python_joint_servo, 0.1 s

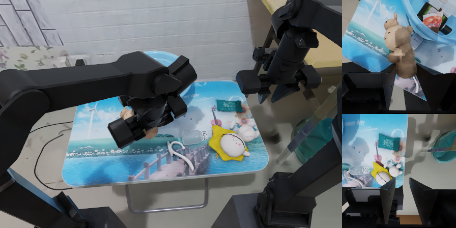R joints -10 90 75 -76 0 -11, 264 -274 143, -1 0 -100, 2 -100 0, 30. L joints -48 91 65 -59 -17 -76, 230 48 99, 27 14 -95, 48 -88 1, 34. Camera -97 9 578, 61 -4 -79, -8 -100 -1
right.servo_j([-0.166, 1.563, 1.310, -1.324, -0.004, -0.187])
right.gripper.move(0.030)
left.servo_j([-0.836, 1.586, 1.126, -1.029, -0.295, -1.325])
left.gripper.move(0.034)

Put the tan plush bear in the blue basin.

left.servo_j([-0.799, 1.598, 1.277, -1.088, -0.312, -1.361])
left.gripper.move(0.030)
